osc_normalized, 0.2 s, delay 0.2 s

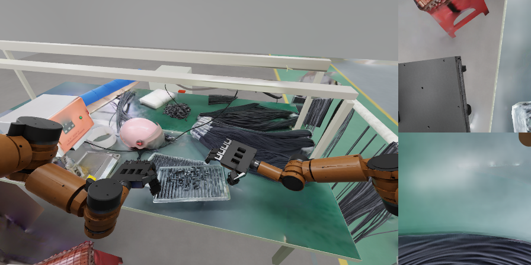R 636 -122 103, 15 3 -99, -93 -34 -15, 111, tips -83 -55 161, -147 -175 146, -124 -197 143, -38 -91 42, -19 -109 35. L 543 209 102, -17 -25 -95, 78 55 -28, 71, tips -94 70 153, -116 142 157, -94 163 152, -37 90 43, -19 109 35. Base. Head 0 39. Camera 95 -1 787, 78 0 -63, 0 -100 0

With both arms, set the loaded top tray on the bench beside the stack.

[0.000, 0.000, 0.000, 0.000, 0.000, 0.000, -0.47, 0.000, 0.000, 0.000, 0.000, 0.000, 0.000, 0.000, 0.000, 0.000, 0.000, 0.000, 0.000, 0.000, 0.000, 0.000, 0.000, 0.000, 0.000, 0.000, 0.000, 0.000, 0.07, 0.000, 0.000, 0.000, 0.000, 0.000, 0.000, 0.000, 0.000, 0.000, 0.000, 0.000, 0.000, 0.000, 0.000, 0.000, -0.024, -0.059, -0.008, 0.000, 0.000]
